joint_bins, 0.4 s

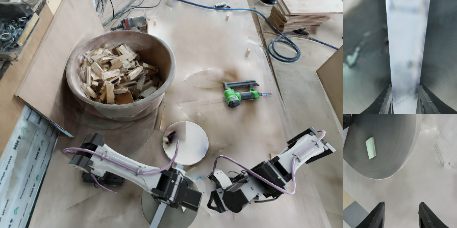R joints 125 43 53 -69 2 101, -99 -159 205, -25 43 -87, 34 -80 -50, 35. L joints -105 100 85 -77 0 -86, -81 9 151, 0 1 -100, -33 -94 -1, 26. Camera -159 4 937, 49 2 -87, 9 -100 2

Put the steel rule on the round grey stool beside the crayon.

128 128 128 128 128 128 100 128 127 125 131 128 128 122
